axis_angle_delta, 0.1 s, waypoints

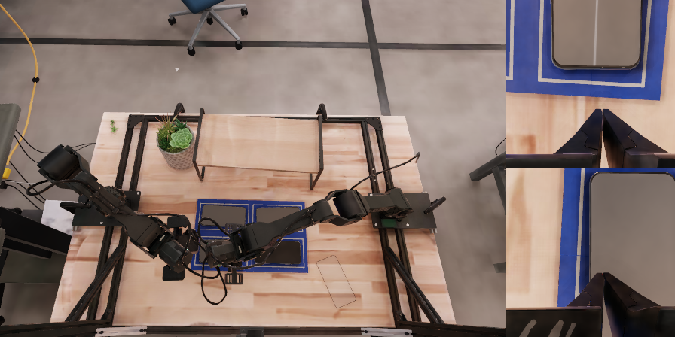R -161 85 36, -2 36 -93, 100 3 -1, 0. L -143 215 42, 1 -26 -97, -100 -4 0, 0. Camera -308 11 1028, 42 -1 -91, 0 -100 1

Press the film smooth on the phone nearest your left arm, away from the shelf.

right position: 0.1 -8.7 0.1; rotation: -0.90 -0.41 -0.13 2.0
left position: -1.8 -4.8 -0.6; rotation: 0.43 0.76 -0.49 0.7
